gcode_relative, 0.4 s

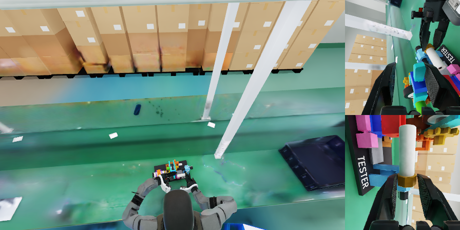R 287 -84 94, 90 35 -26, 27 3 96, 26. L 264 -6 179, 33 -90 -27, -34 15 -93, 36. Camera -47 25 1129, 66 -4 -75, -7 -100 -1

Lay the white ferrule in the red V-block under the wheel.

T1 G91 G1 X12.9 Y22.2 Z-0.8 A0.0 B0.0 C0.0 S0.0
T2 G91 G1 X-0.4 Y-0.2 Z0.1 A0.0 B0.0 C0.0 S36.0
